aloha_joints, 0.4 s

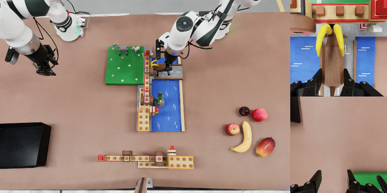R joints 18 -16 -4 -127 0 113 107, 462 -404 332, 0 0 -100, -100 2 0, 53. L joints -43 4 -5 -139 -6 147 49, 339 148 125, -1 -11 -99, -100 2 0, 43. Camera 855 34 1047, -33 -1 -94, 0 100 -2
[-0.744, 0.066, -0.087, -2.428, -0.107, 2.560, 0.863, 0.48, 0.320, -0.271, -0.066, -2.208, -0.008, 1.973, 1.863, 0.59]

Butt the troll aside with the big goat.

[-0.743, 0.015, -0.085, -2.421, -0.105, 2.503, 0.858, 0.02, 0.320, -0.271, -0.066, -2.208, -0.008, 1.973, 1.863, 0.59]
